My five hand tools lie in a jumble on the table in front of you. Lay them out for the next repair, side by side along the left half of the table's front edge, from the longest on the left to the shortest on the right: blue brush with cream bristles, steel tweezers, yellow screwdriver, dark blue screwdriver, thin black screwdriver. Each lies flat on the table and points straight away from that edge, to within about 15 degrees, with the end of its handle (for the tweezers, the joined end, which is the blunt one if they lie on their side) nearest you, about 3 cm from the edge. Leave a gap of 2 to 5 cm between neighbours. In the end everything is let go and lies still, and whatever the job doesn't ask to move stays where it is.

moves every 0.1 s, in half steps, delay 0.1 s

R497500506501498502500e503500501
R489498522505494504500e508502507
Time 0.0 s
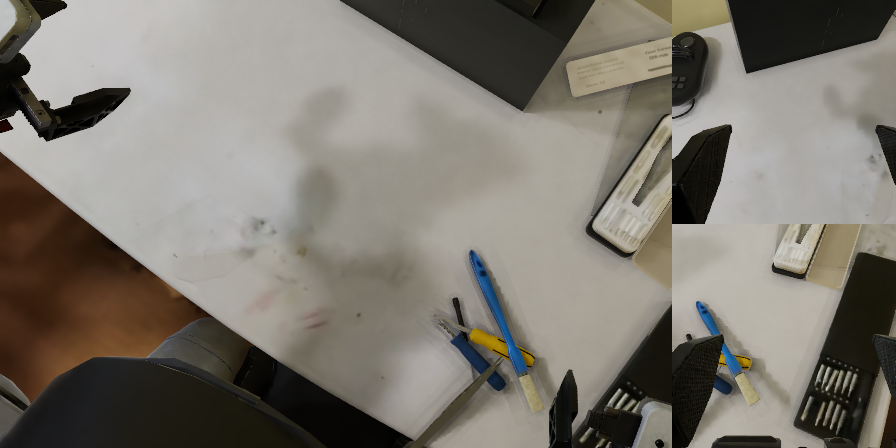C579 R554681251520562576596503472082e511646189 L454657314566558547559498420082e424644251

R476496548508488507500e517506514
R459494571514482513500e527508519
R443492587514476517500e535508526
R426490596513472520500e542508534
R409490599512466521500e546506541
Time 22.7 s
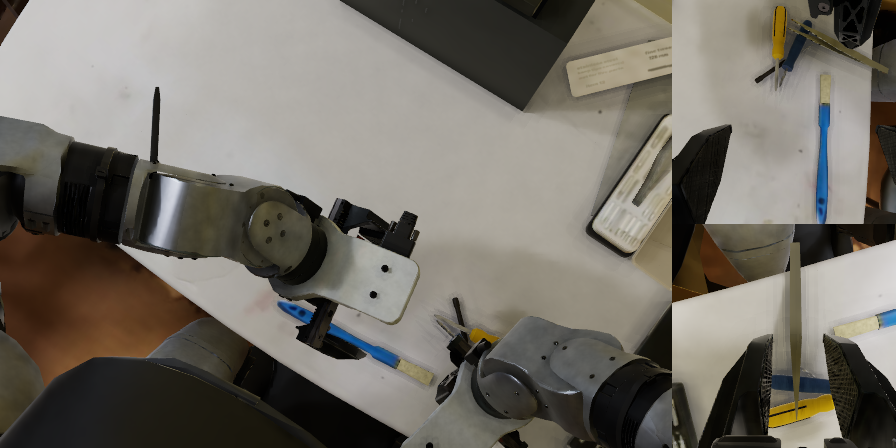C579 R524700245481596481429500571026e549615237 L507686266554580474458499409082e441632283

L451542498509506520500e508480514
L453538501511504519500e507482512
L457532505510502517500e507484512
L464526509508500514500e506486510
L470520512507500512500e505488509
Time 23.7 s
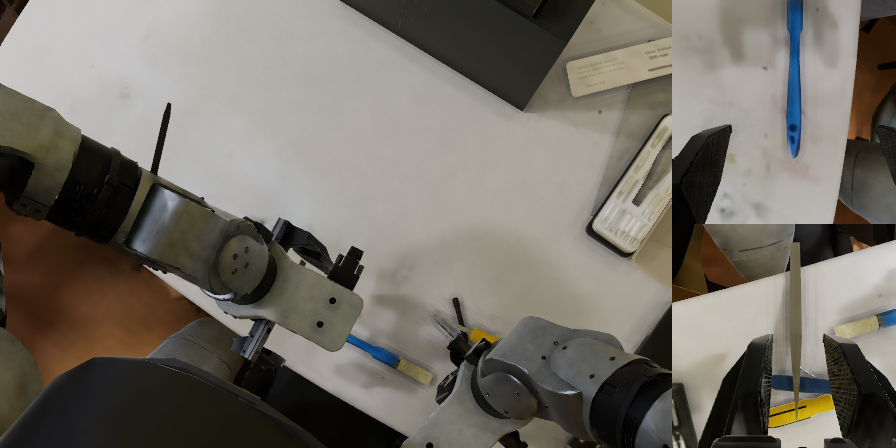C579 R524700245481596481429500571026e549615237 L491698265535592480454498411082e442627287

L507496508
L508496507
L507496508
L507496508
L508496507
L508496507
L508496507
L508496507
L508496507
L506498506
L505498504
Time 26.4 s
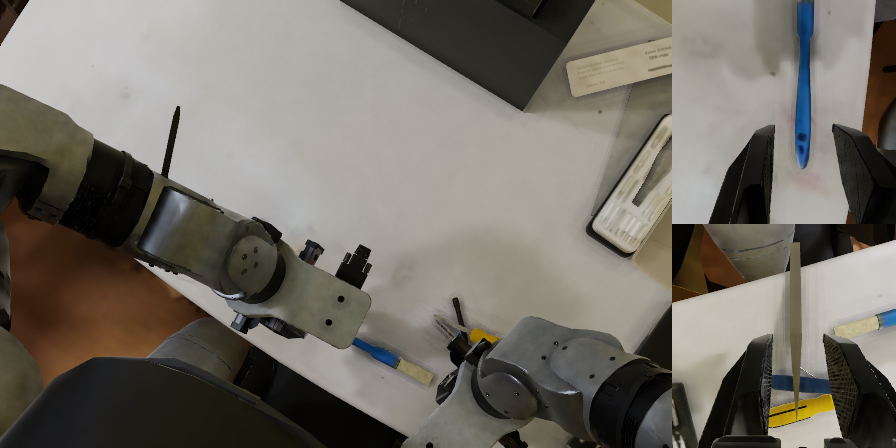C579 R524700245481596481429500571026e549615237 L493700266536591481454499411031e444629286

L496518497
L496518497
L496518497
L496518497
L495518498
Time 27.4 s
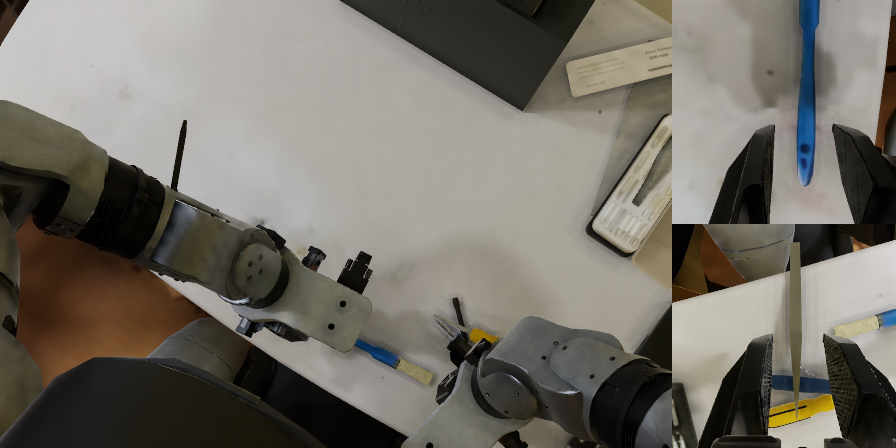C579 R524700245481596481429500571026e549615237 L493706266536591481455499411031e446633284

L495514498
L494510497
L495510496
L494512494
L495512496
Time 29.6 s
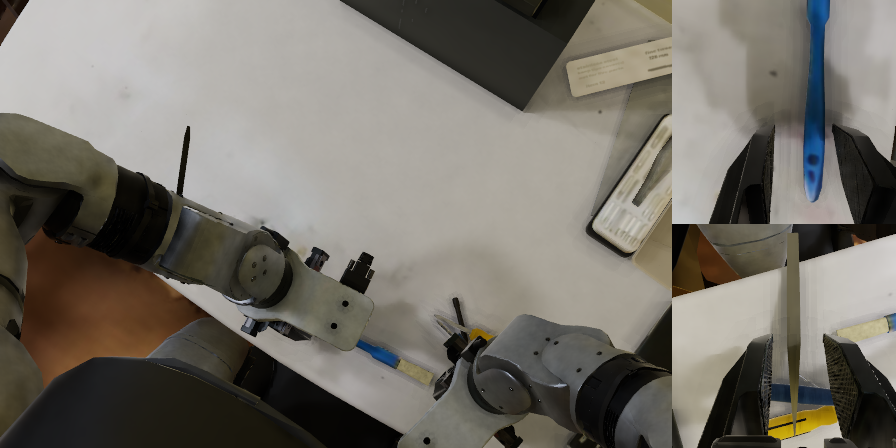C579 R524705246481596481429500570026e547619238 L494710266537591481455500411031e447635283

R505524497
R503518496
R500514496
R500510496
R500508496
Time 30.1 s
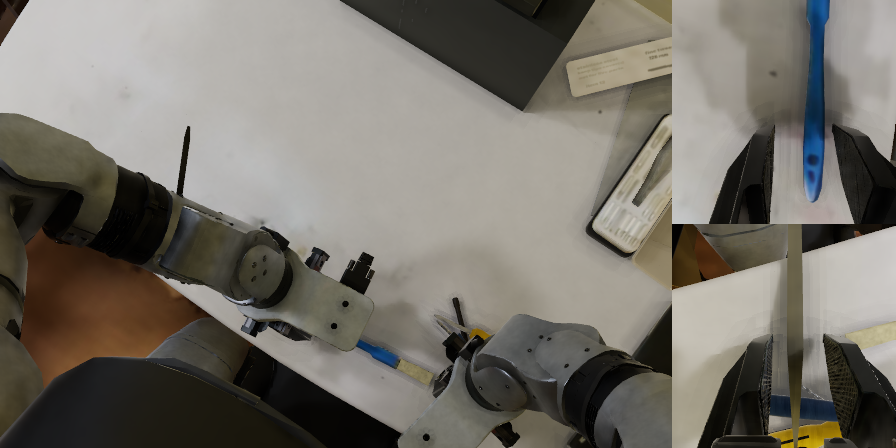C579 R525709246482597482429500570026e545623238 L494710266537591481455500411031e447635283

R500506496498498501473 L498500497500500500469
R497504495498498501473 L496500493500500500469
R497504495500498500488 L495500491500500500484
R497504495500498500492 L494500494500500500490
R498504497500500500493 L496500497500500500490
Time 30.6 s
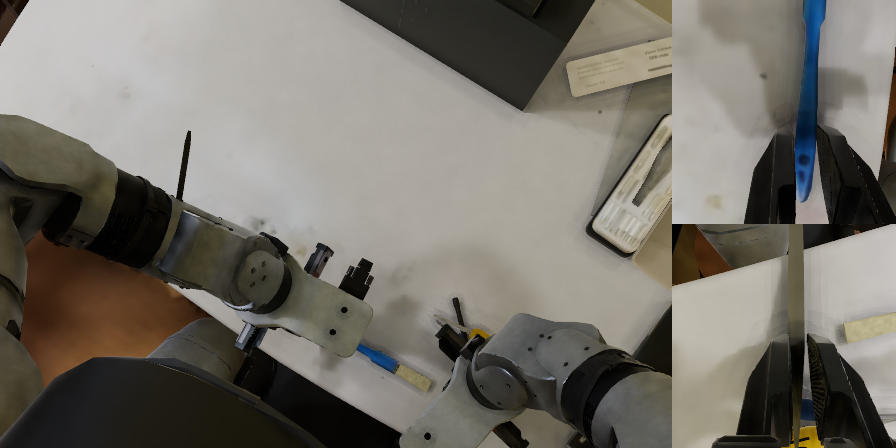C579 R525710246482597482429500570008e544623239 L494710265536591481454499411011e447635283

R500504496500500500493 L497500502502500499490
R494494494498500501493 L502486499499496498490
R489482492496500500493 L508472493494494497490
R491460491 L509440495495494498490
R492446493 L510412501
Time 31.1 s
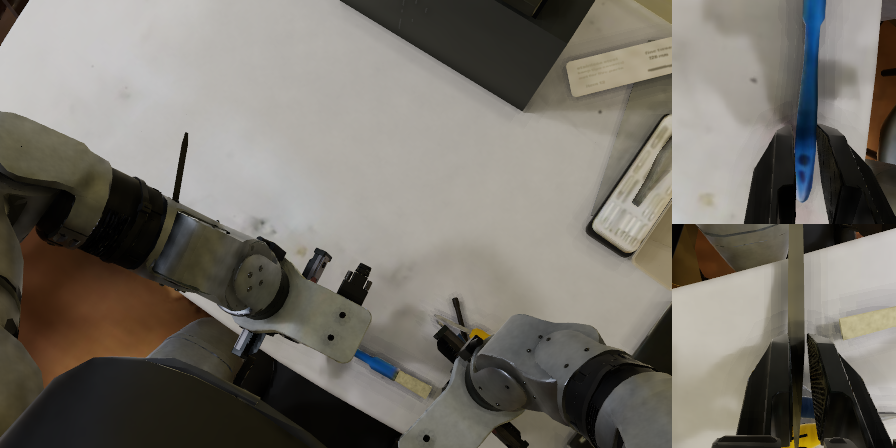C579 R525708246483597481428500569008e545622238 L494707263537591479455498411011e446634283

R491462496 L501438502502500499490
R489488497500500504493 L496478497
R496504500 L494506506503502501490
R499508503 L492512511
R500506500 L495510512
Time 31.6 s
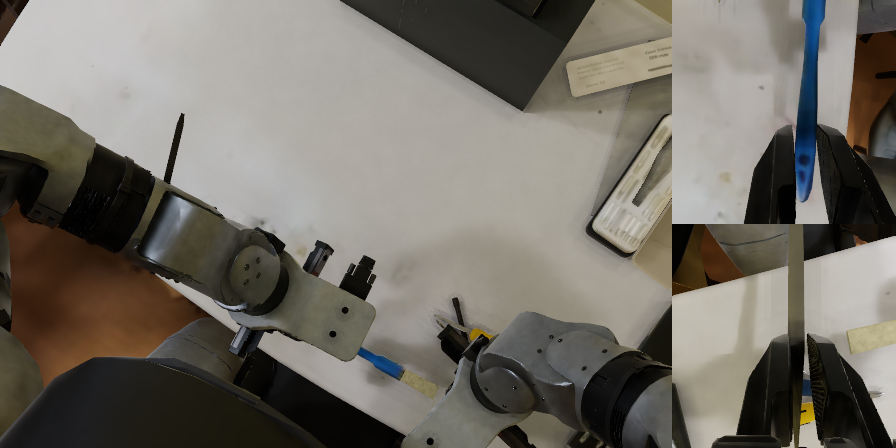C579 R525702245482597481428501570008e548617238 L494699263536591479454498411011e444629286

R497504499 L500504509
R496502497 L501500506
R496502497 L501500506
R496502497 L501500506
R496502497 L501500506
R496502497 L501500506
R496502497 L501500506
R495502496 L500500504
R496500497 L500500504
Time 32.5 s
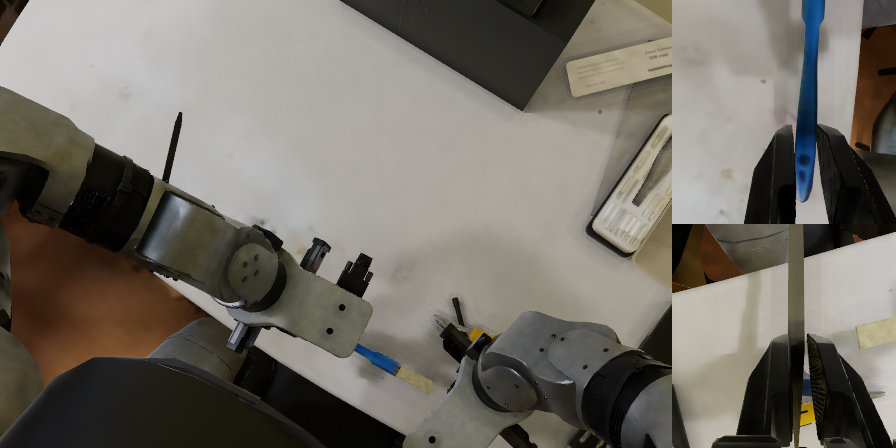C579 R525703246482596481428501570008e548618238 L493699264536591480454498411011e444629286

L500500504
L500500504
L500500504
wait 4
R491500509500510500493 L479500521502484499490
R482498517500520500493 L456500540502468499490
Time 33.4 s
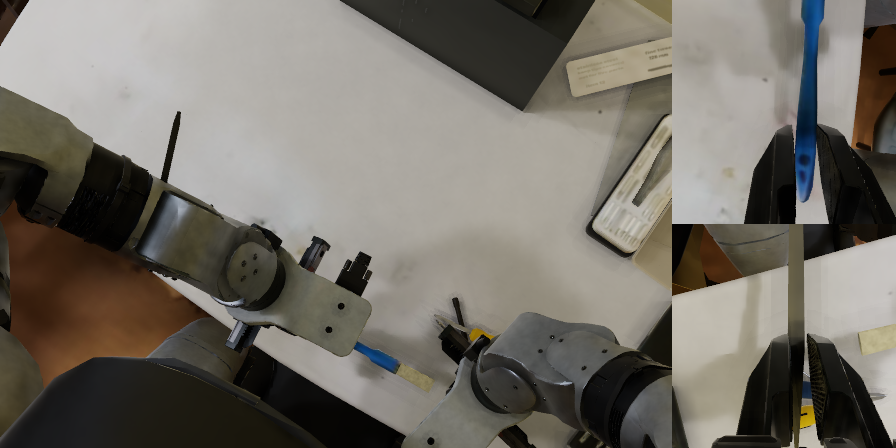C579 R525703246482596481429500570008e548618238 L493700265537591481455499410011e443629286

R473498522499528503493 L446498551500458500490
R469496522498530505493 L452492545498458497490
R471496523496530505493 L455492546498458497490
R472496525497532504493 L451494548498458497490
R472498525497532504493 L451496548497456495490
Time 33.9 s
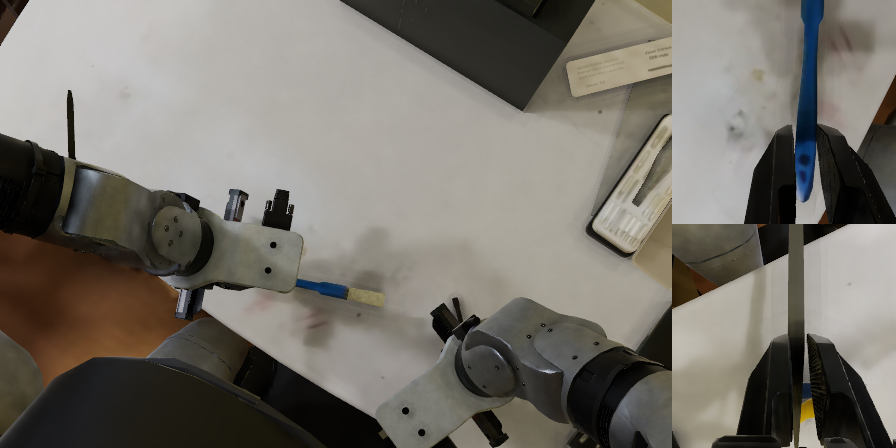C579 R520703250477596484443500582008e547619238 L479700276539592494485501401011e431624284

R472498525497532504493 L448498554498454497490
R468496525498530505493 L447498557499454498490
R471496525498530505493 L444498556499454498490
R472496525498530505493 L443498557499454498490
R470494524498530505493 L441498558499454498490
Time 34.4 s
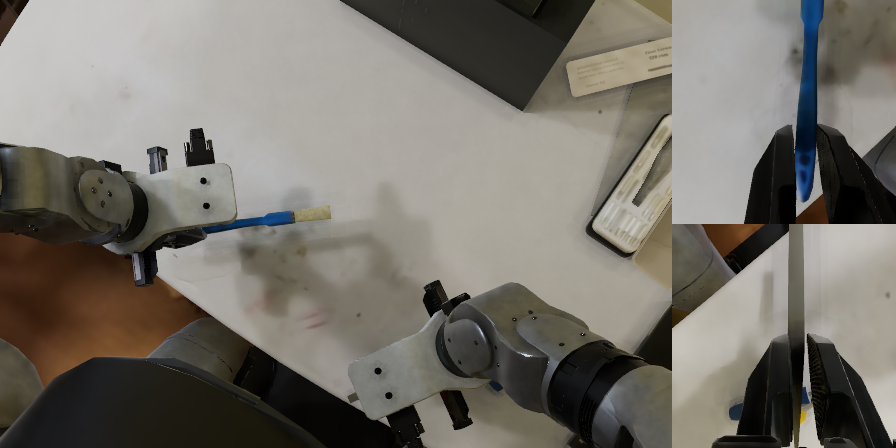C579 R514702255472595489462500593008e546621239 L467700288540592507518500402011e423620280

R471494525498532505493 L439498559499454498490
R469494526498532505493 L437498560500452500490
R468496525498530505493 L436500561500452500490
R471496525500530504493 L435500559500452500490
R471496525500530504493 L431500561500452500490
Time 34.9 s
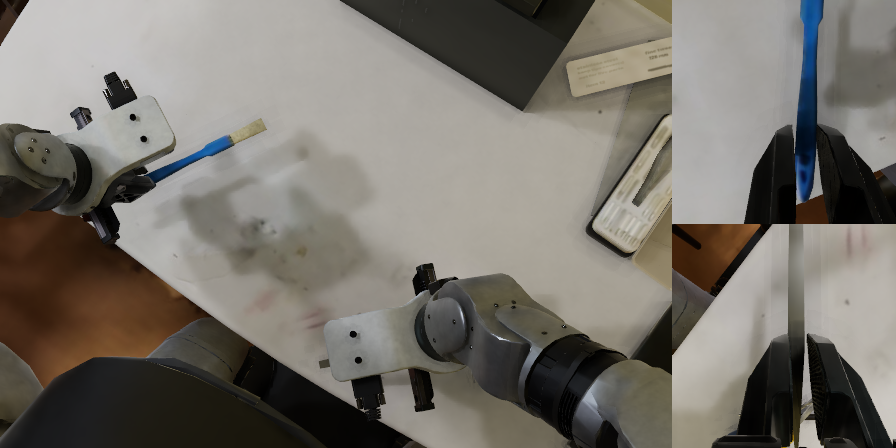C579 R509702259468595494483501599008e544623239 L454700299535591520550499413011e420618278

R469496526501532506493 L429498562500452500490
R471498525501530506493 L432504559501454502490
R473500522501526506493 L439506550501460502490
R478502519500520504493 L448508543501466502490
R488500516499514503493 L464504527500478500490
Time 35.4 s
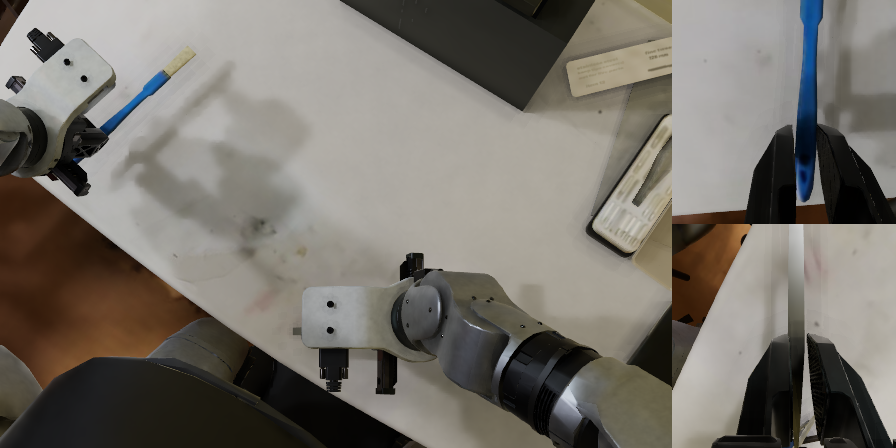C579 R503702263465594501503500600008e542626240 L443701311528591529574499432011e419619277

R491510512499510503493 L474514515498484501490
R490516510499510503493 L478522510499488503490
R491520512502508503493 L476524511499490503490
R492516511502508503493 L476518511499490503490
R494512510501506502493 L478512510501492502490
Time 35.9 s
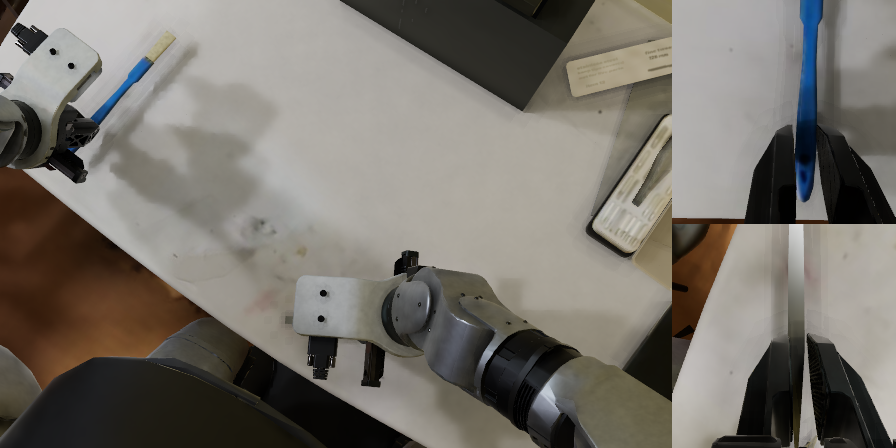C579 R502706265465593502510501600008e539629240 L440705313526591531579498439011e421622277

R495510507 L483512507501494502490
R495512507 L487514505
R496514505 L486516503
R497512504 L484514504
R497506504 L484508504
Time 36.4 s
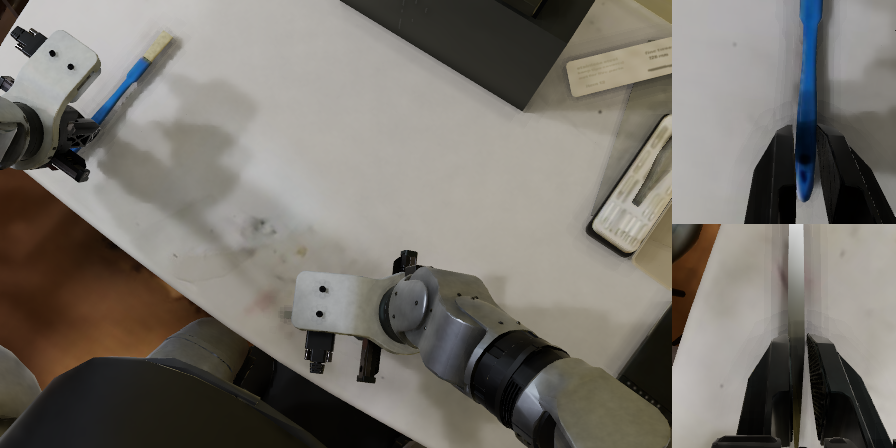C579 R501709266464593504513501599008e537631240 L440708314526591532581497441011e423626277

R499504503 L485504502
R497502502 L487500501
R496500500 L488500500
R495500498 L488502500
R496500500 L488502500
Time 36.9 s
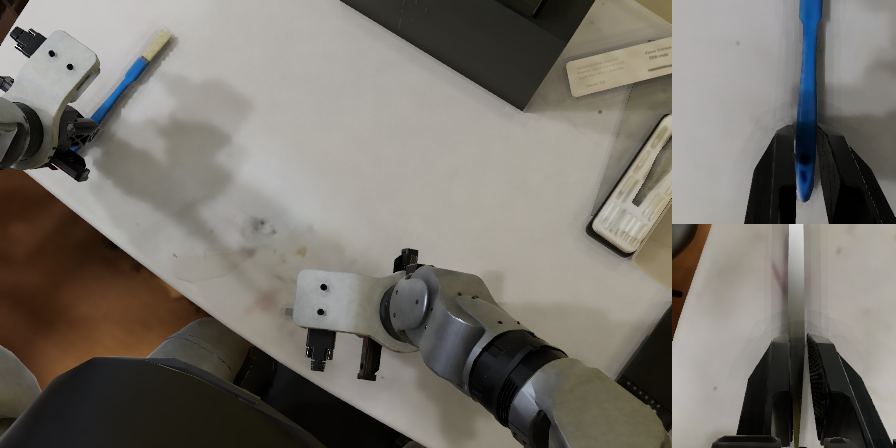C579 R501709266464593504513500599008e536632240 L439709314526591532581498441011e423627277

R496500500 L488502500
R495500498 L488500500
R497500499 L488500500
L491500500
R497500499 L491500500
L491500500
L491500500
L491500500
L491500500
L494500501
L494500501
L494500501
L496500500
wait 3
R498502501 L497504499
R497506499 L497508499
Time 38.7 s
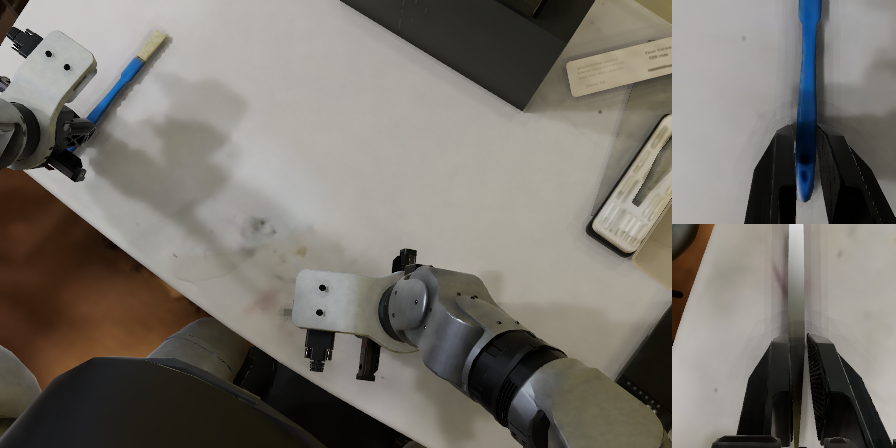C579 R501709266464593504513500599008e536632240 L438709315525591532581499441011e423627277

R491496500500502504521 L507506496497496499521
R481484499498504508521 L517502490495494496521
R482470501498504508515 L517486489495494496515
R491460505498506505500 L513470495497496495500
R504448503 L532446480496510497500
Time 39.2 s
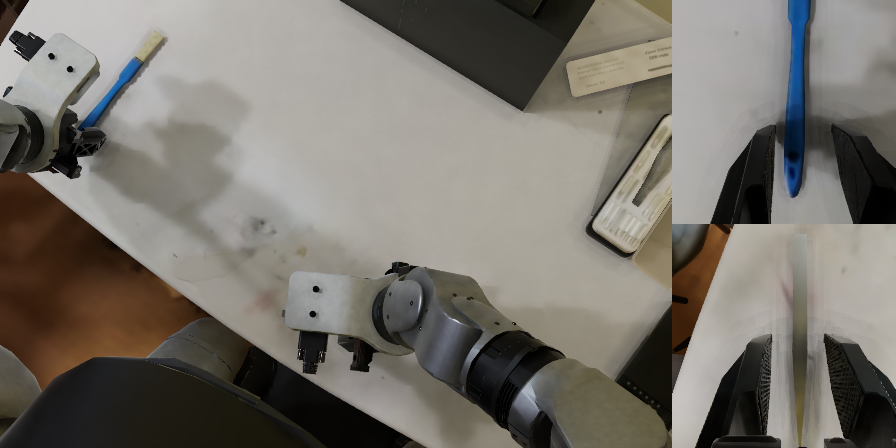C579 R499707266462592503513502599027e537631239 L439708314524592531582497443030e423625277

R512442498500506500500 L555432463496522500500
R523452496500508500500 L577450446495530498500
R528468493500510500500 L589476437495534498500
R530478497500510500500 L575492445496534500500
R534482499502510499500 L568494449497534504500
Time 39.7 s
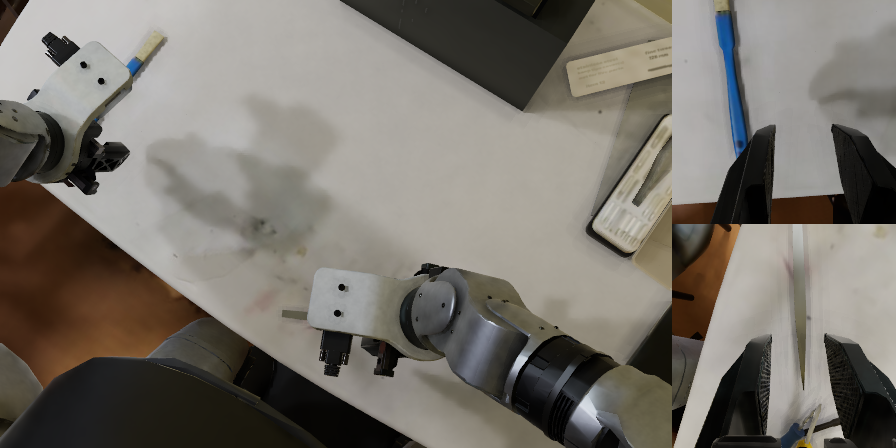C579 R505699264463593504518503598027e544625238 L449698306528593525572497431030e419616278

R538486499501510497500 L568496449497534504500
R538488499501510497500 L568498446497532502500
R536490498502508499500 L570498445497534502500
R540490498502508499500 L570496445497534504500
R540492498501508497500 L569496448497534504500
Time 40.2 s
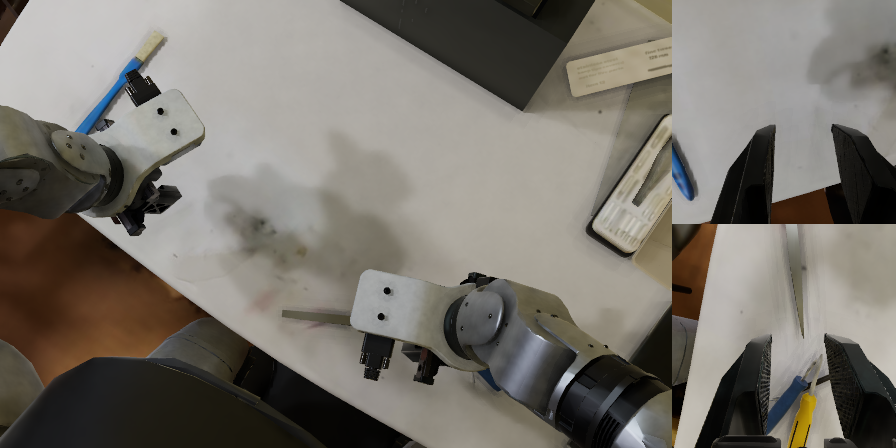C579 R514697263467594507525502597027e549622234 L462698296529594517554498416030e422617280

R541494495501508497500 L568496446497534504500
R543496495501510497500 L568496446497534504500
R543496495501510497500 L566494445499534503500
R544498494500510496500 L564494446499534503500
R549500493499510494500 L568494446499536503500
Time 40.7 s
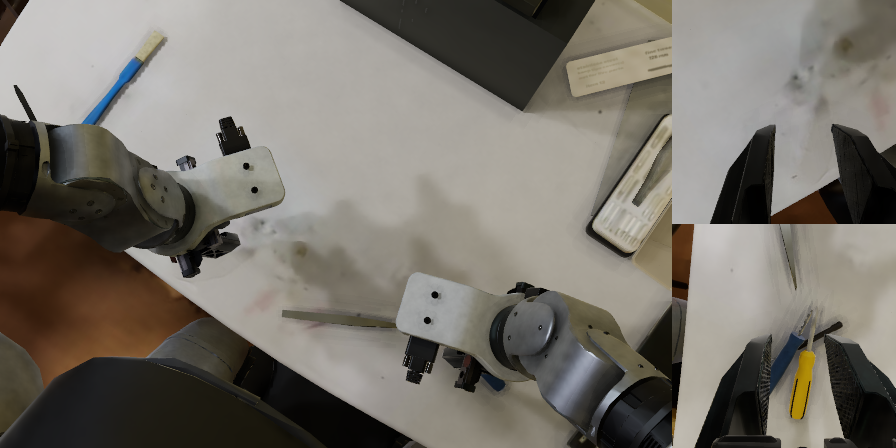C579 R523697261469595509532501595027e552619230 L476697286529595509532499405030e430623284

R547500494500510496500 L565494448499534503500
R547500494500510496500 L562494447500532504500
R551502492500510496500 L565494443498532505500
R549502493500510496500 L562494447498532505500
R544506496500508496500 L552502457500528504500
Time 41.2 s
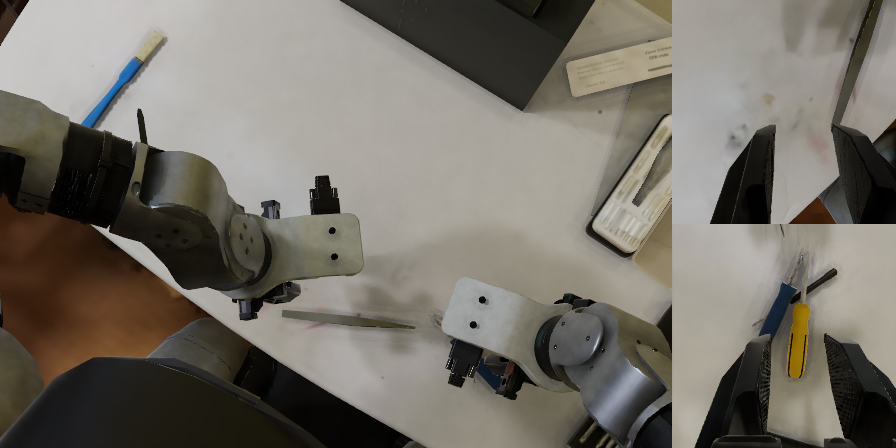C579 R533697260473596510538501592027e554618227 L490697275528596502507500400030e442628286

R537506497500508496500 L544506464499524503500
R533508498500506496500 L541506470500520500500
R526506497500506496500 L536504478500516500500
R524506498500506496500 L532502480502514499500
R520504498 L529498482502512499500
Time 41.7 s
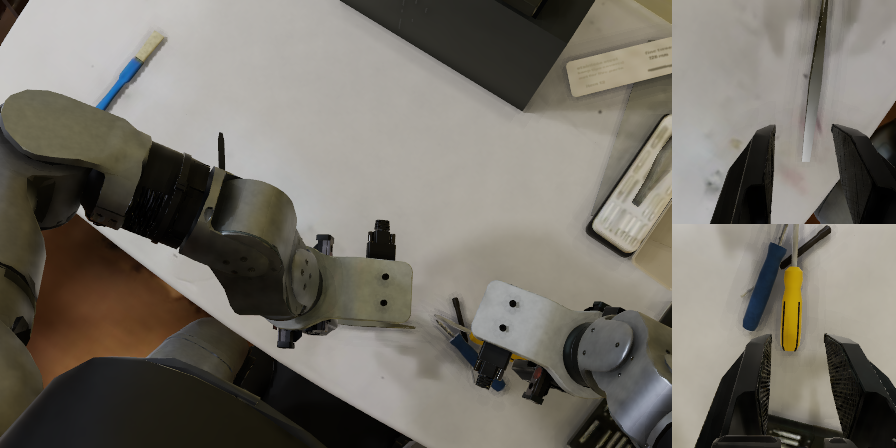C579 R538699259475596510542501591027e554618225 L498699268524597498493499400030e453632286

R518502499 L523496485501510497500
R512506500 L517500490500508496500
R509512500 L515504494500506496500
R509516500 L517506493500504496500
R510516501 L516508491
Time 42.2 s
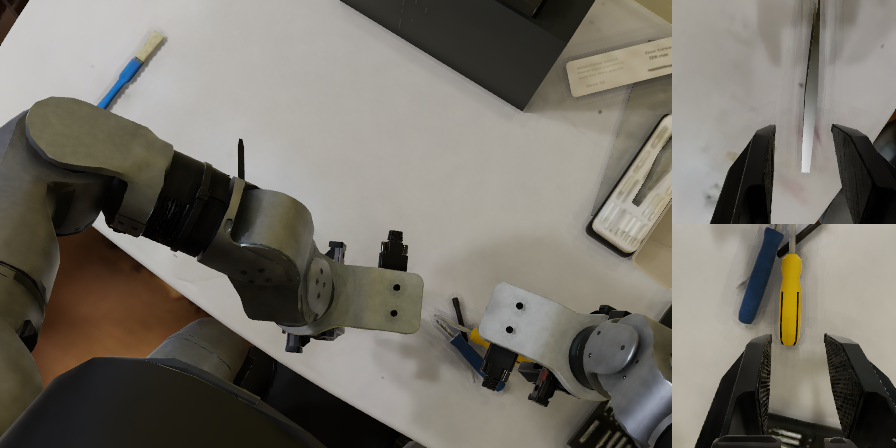C579 R540701258475596510543501590027e554619225 L499701268522597498489500401030e456633285

R510510501 L517504489497504495500
R508502502 L515498489497504495500
R508498502 L515494489497504495500
R507498501 L517492489499502494500
R508500502 L515492489
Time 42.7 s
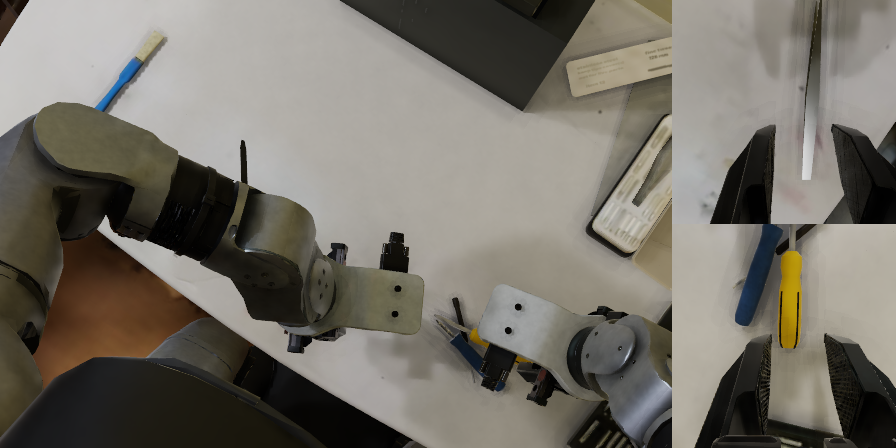C579 R540702258475596510543501590027e553621226 L499703267522597497489500401030e456633284

R508498502 L515492489499504494500
R508498502 L517490489497504495500
R507498501 L517490489497504495500
R507498501 L515490489
R507498501 L515490489
